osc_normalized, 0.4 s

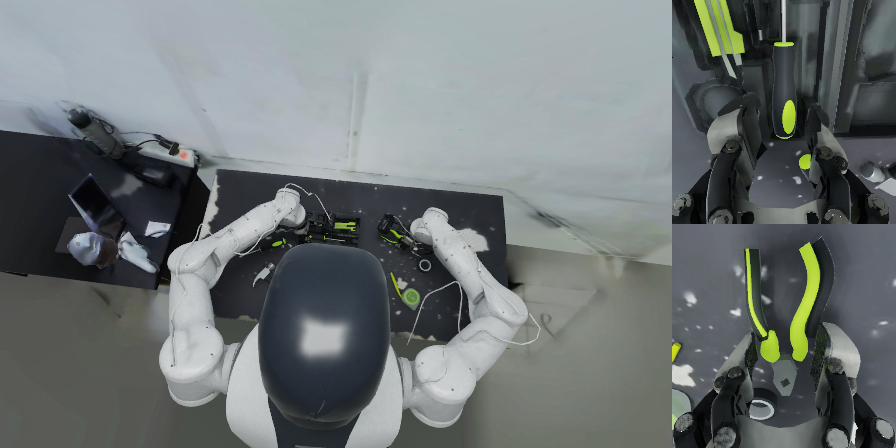R 452 -252 39, 10 22 -97, 91 -40 0, 50. L 441 95 62, -1 -24 -97, -100 5 0, 37. Camera 67 -24 1252, 33 2 -94, 8 -100 1

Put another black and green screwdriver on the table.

[-0.003, 0.002, -0.050, 0.000, 0.000, 0.000, 0.53, -0.006, -0.020, -0.046, 0.003, -0.013, -0.011, 0.38]
